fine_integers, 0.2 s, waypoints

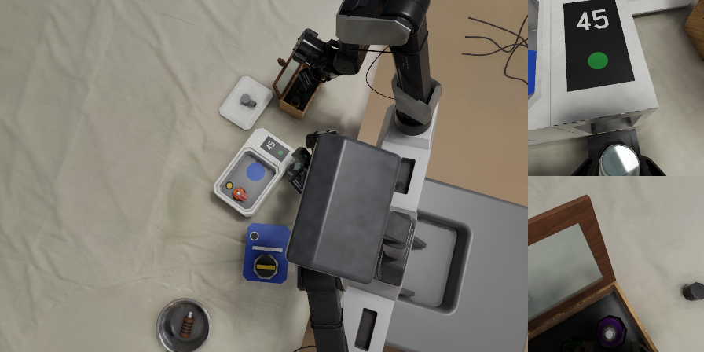R 236 -399 95, 25 -23 -94, -69 -72 0, 22. L 200 -148 63, 34 -19 -92, -50 -87 0, 24. Camera 235 71 1062, 5 -17 -98, -96 -28 0
23599,-39900,9462,27607,-11090,4879,2231,20000,-14791,6327,28824,-7632,5811,2396

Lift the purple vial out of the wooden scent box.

23593,-39840,9201,27600,-11063,4830,2188,19979,-14796,6329,28823,-7633,5810,1086
